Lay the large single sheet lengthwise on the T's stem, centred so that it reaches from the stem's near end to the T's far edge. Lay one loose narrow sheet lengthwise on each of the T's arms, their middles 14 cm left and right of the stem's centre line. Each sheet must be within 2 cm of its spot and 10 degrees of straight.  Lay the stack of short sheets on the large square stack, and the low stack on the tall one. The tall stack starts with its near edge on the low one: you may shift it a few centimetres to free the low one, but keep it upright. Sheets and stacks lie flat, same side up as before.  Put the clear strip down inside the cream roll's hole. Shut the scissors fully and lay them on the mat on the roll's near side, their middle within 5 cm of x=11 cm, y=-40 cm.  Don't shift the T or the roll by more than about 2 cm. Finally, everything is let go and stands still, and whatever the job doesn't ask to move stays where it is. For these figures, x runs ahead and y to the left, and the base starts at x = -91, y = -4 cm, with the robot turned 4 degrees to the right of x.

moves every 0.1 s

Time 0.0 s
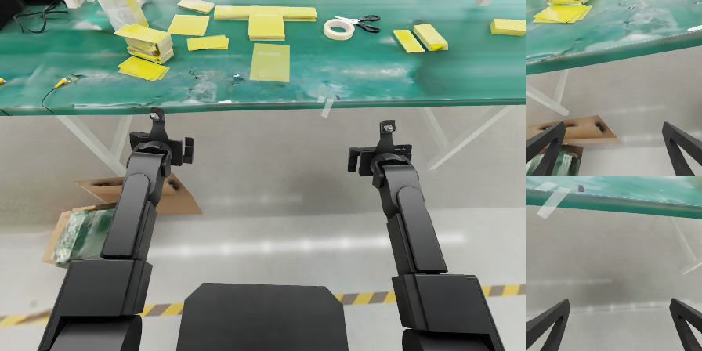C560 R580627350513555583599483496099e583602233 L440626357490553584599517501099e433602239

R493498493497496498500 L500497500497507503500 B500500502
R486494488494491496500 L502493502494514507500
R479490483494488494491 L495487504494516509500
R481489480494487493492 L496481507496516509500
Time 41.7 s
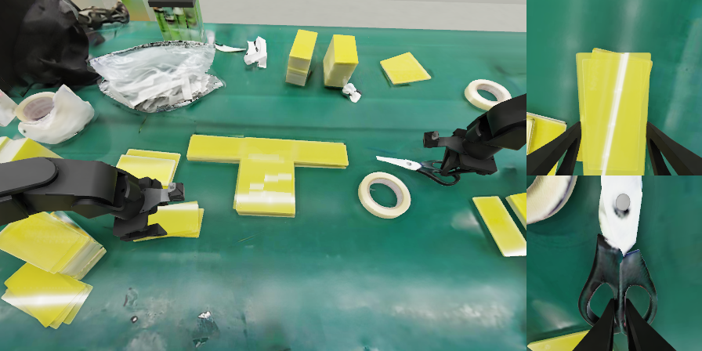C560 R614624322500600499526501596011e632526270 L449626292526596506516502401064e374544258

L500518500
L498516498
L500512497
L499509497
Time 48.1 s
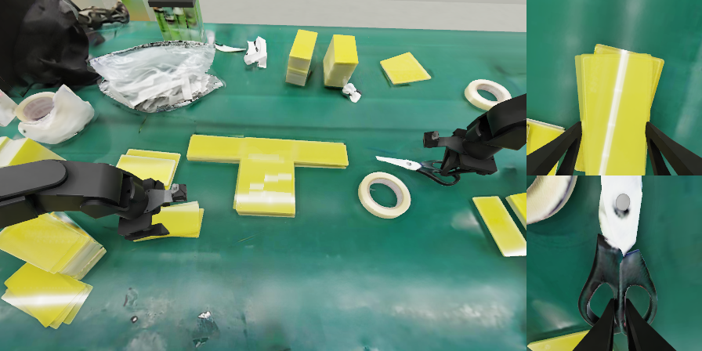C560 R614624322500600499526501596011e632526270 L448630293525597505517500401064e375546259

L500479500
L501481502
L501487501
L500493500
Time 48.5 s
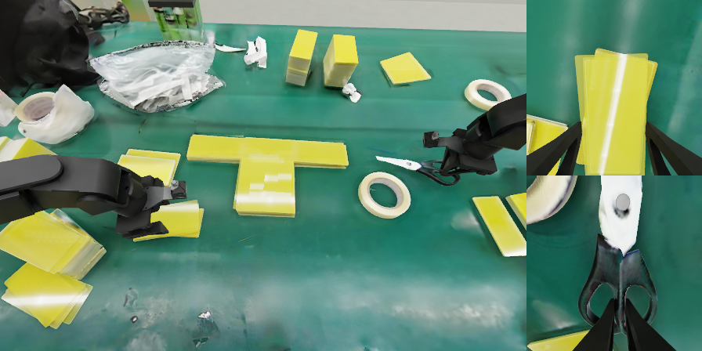C560 R614624322500600499526501596011e632526270 L449627292525597504517500401064e375545259

L499493500
L499493500
L499493500
L500494501
L501496501
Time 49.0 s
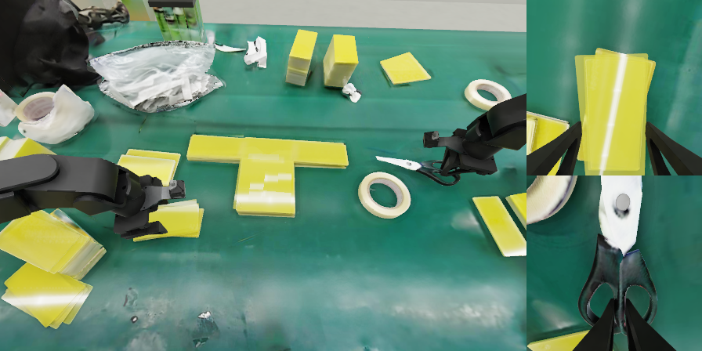C560 R614624322500600499526501596011e632526270 L449626292525597505517500401064e374544258

L500497501
hold
hold
hold
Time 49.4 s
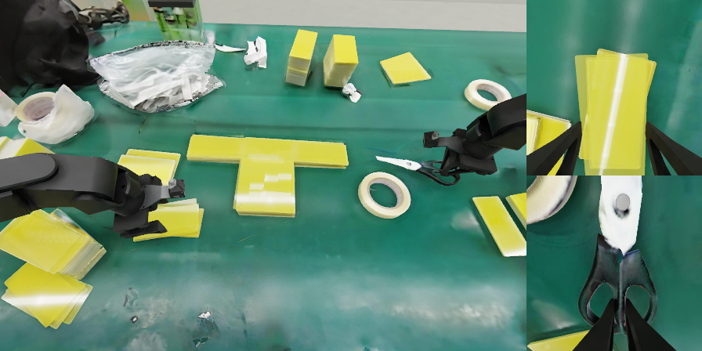C560 R614624322500600499526501596011e632526270 L449625293526597505517501401064e374544259

hold
R498495494 L512496506500500500490
R496491487 L523492512
R492490480 L537490518
R492493476500502501490 L544493518501503497490
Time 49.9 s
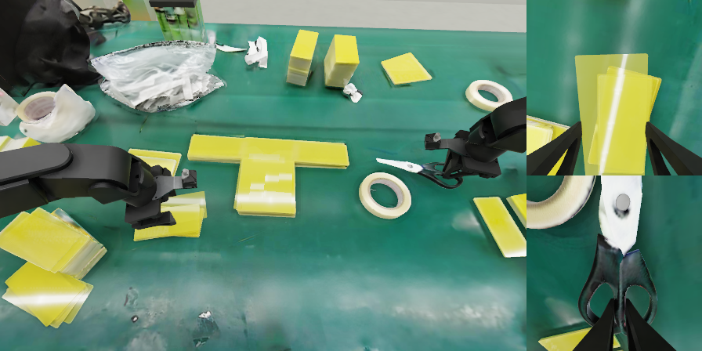C560 R612621318501600499528500596011e634524266 L455622297524597505517501402064e378547263

R490495473 L542495518500503498490
R493498480 L525498512
R493500479499501501490 L523501516500501499490
R492502476500503500490 L524505518500501501490
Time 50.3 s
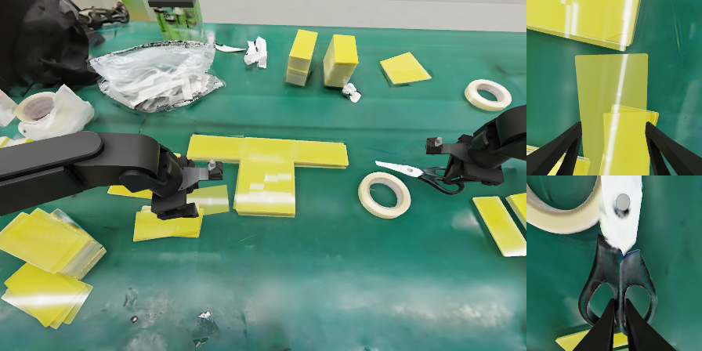C560 R609619313501600502530498595011e637523261 L466620301525597504514501401064e384552271

R490503466499503501490 L533504524
R492504472497501501490 L526504514
R492503474497501501490 L521505514499501500490
R492503474499502500490 L523506517
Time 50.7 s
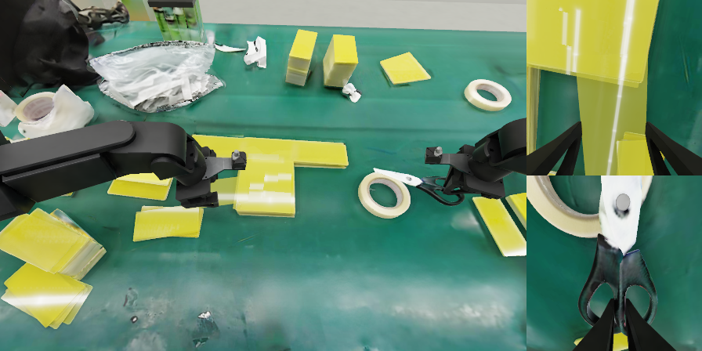C560 R606619306500600502534498594011e639522256 L477620307526596505512502401064e392557278

R490503465498502501490 L534505523499501501490e532516525
R493504473 L526505512
R493503474497502501490 L523506514499500500490
R493504472498503500490 L523505518499500501490
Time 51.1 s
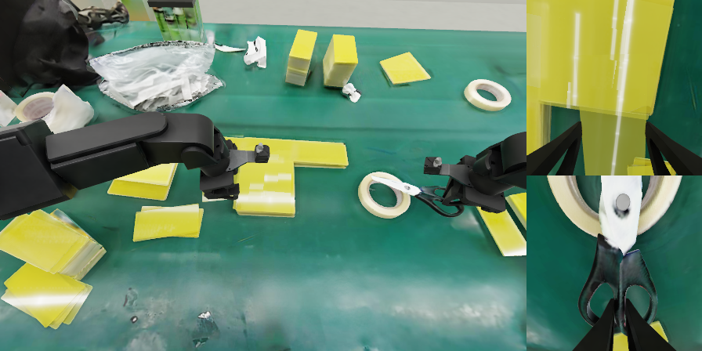C560 R602618300500600503537498593011e641522252 L487621311526597504509501400064e401560285

R490504463497502500490 L533504523
R493504471497501500490 L526503515
R493503473 L522505514499501501490
R494503472498502500490 L524506517499501501490
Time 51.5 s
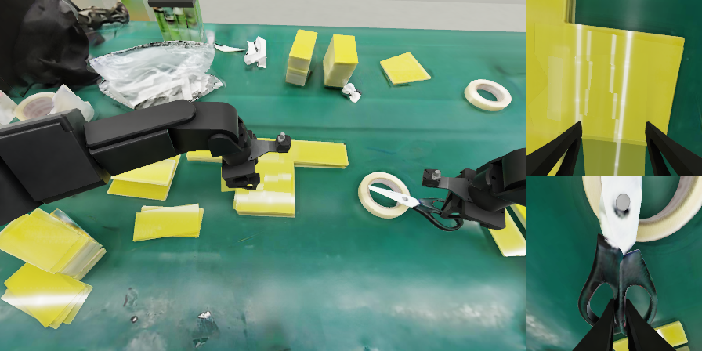C560 R599619292499600502539498592011e642522249 L497620317527596504507502400064e410562291

R492504464497503500490 L534505522499501501490
R494504472 L526505512e527496518
R493503473498501500490 L522507512499501501490e526494517
R494503472 L522507516
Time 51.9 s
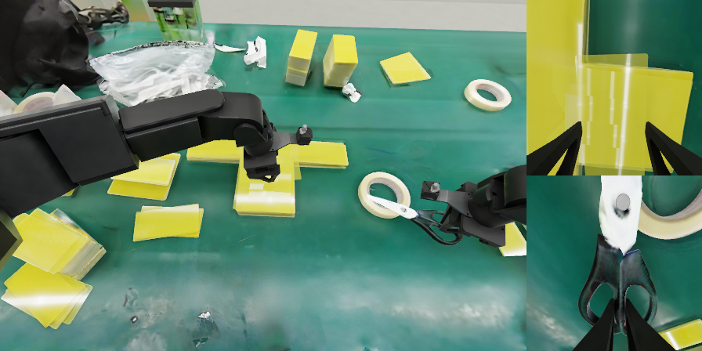C560 R596619285499600503543498590011e643522245 L507620322527596503505502400064e420561297

R491503463497501500490 L532506522499501502490
R493502472497501500490 L526504512
R494503477498501500490e502504491 L523506514
R496506477499502499490e502505491 L523507517499500502490
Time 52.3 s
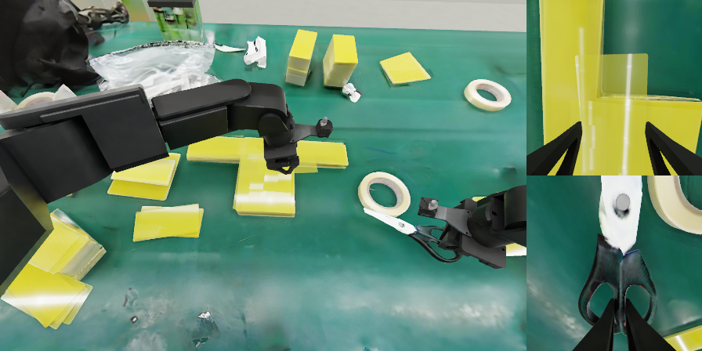C560 R593620276500600501545499589011e643522243 L517620327527596502502501400064e431560302

R494506473498503500490 L531507521499501502490
R495501483 L526503513
R497505487 L522505514
R500510488 L523508516499500502490
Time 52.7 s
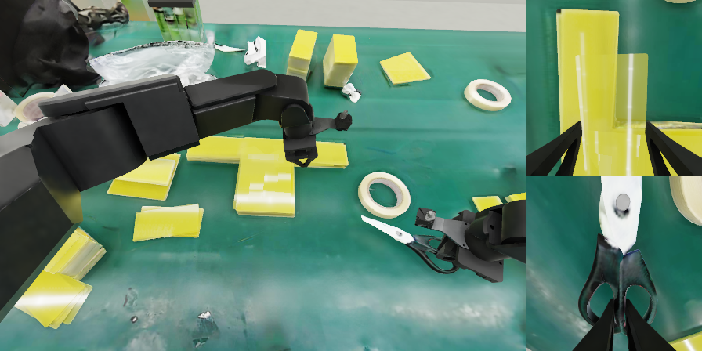C560 R591621272500600501547499588011e644524242 L528620332527596501499501400064e443558306

R499512486 L529507521499500502490
R499509488 L525503513
R499511490 L517506512500500502490
R499513493 L512511511
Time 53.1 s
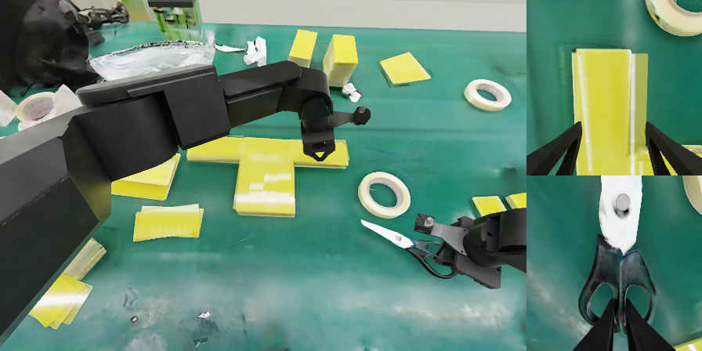C560 R591624270500600501548499588011e644525242 L537620336528596499496500400064e455555308

R498515492 L511511515500499503490
R499513494 L516507510
R499510495 L510505507
R499510494 L502510505
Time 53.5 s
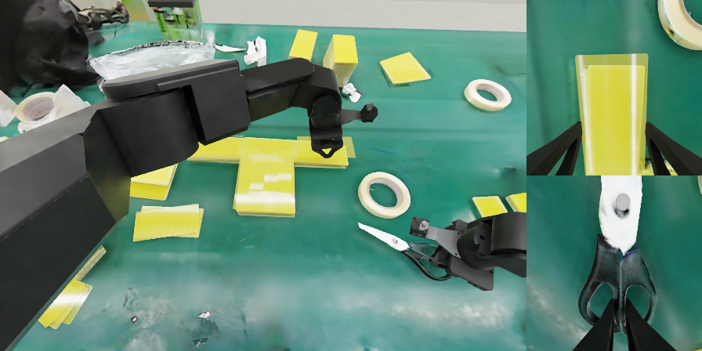C560 R591627270500600501548499588011e643527244 L542621339528596499496501400064e462553308

R499510494 L499513503
R499511494 L500514502
R499511494 L502513499
R499511494 L502513499
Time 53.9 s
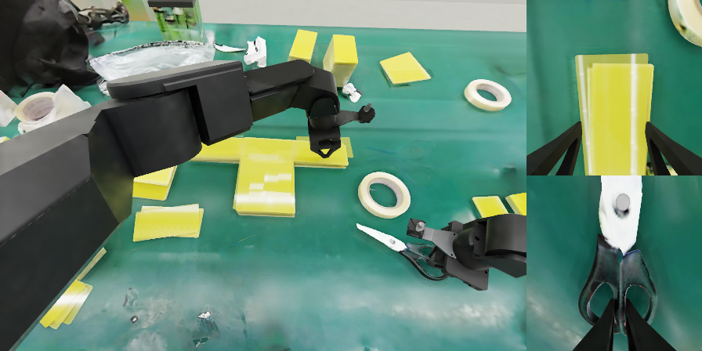C560 R591629270499600501548499588011e643528245 L542624341527596500496501400064e464553308

R499510493 L501514498
R500508494 L501513498
R499506494 L501511496
R499505494 L501509496
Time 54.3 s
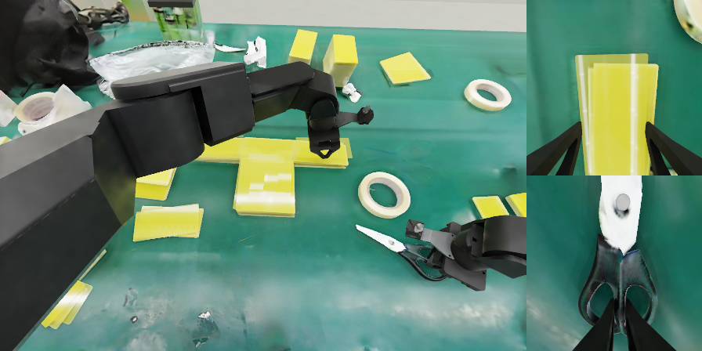C560 R591630270500600501548499588011e642529245 L542625341527596500496501400064e465553308

R499505494 L501508496
R499505494 L501508496
R499503496499499500514 L500508496499500501518
R499501498500500500512 L501506497499500501518
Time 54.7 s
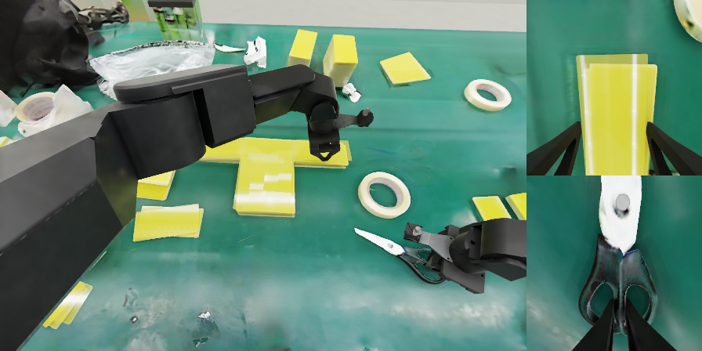C560 R591631269500600500547500588011e642529246 L542626340527596500496501400066e465554308

R500501499500500500511 L500503499500500501514
hold
hold
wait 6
R500489500 L496489497
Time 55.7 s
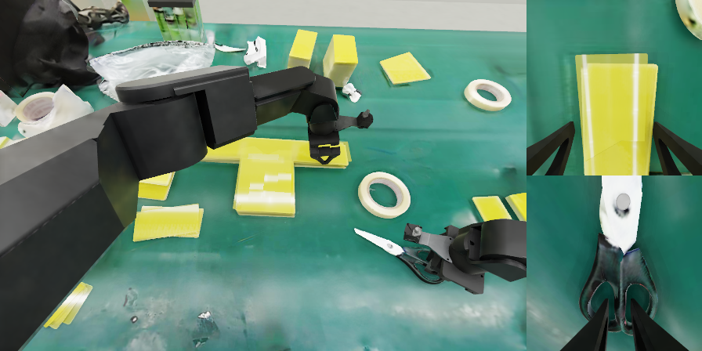C560 R591632269500600500547500588022e642529245 L542627340525597500496501400079e464554307

R500478500 L491478495
R497472501 L483478487500500497500
R496469503503503501500 L469487487
R494470502503503501500 L464493482499499498500
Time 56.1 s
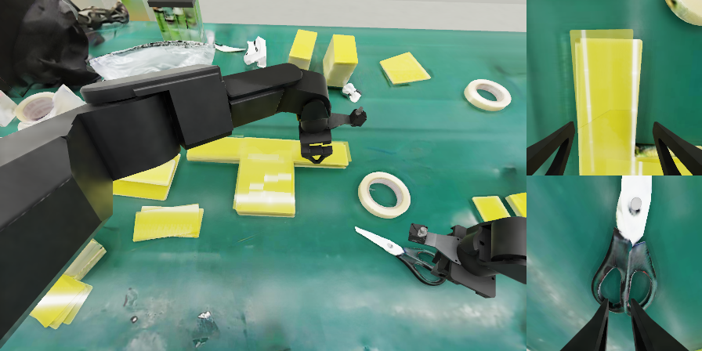C560 R589625267500600498547502588022e643526243 L534623337524597501498501400079e453555307

R489478500503506502500 L467496477499499498500
R484485498505510503500 L472493476500500497500
R480490493504510503500 L470491478500500498500
R476494486502509504506 L468493480500499498500
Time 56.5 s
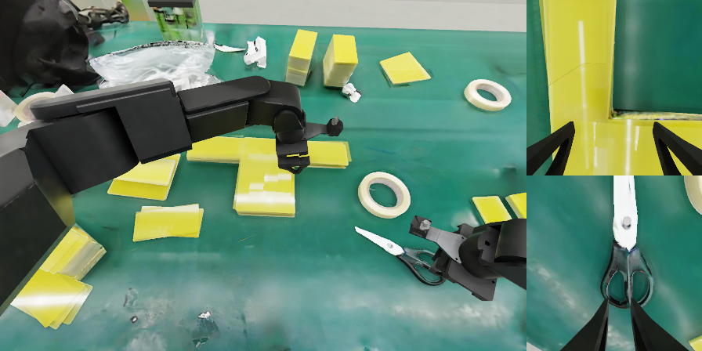C560 R585621267499600505559497581023e643527242 L521622329524597501500501400079e437559304

R474496486502508504506 L467493479500499498500
R471498486502507504500 L467494478500499498500
R470498485502508504500 L467493479500499498500
R471498485502508504500 L467493479500499499500
